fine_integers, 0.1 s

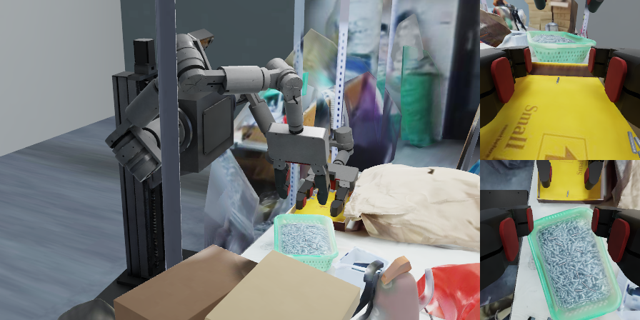R 492 -64 151, 0 45 -89, 100 -1 0, 106. L 511 63 57, -3 -99 -14, -100 3 0, 106. Base. Head 0 30. Camera 888 -1708 884, -33 88 -34, 94 35 0
49212,-6404,15138,-19785,-19495,-4627,10600,51094,6303,5741,12850,-13272,11197,10600,0,0,0,-1,5237

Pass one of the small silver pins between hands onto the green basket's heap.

49212,-6409,15138,-19764,-19496,-4636,10599,50999,6240,4978,12668,-13398,11347,10530,0,0,-5,0,5237
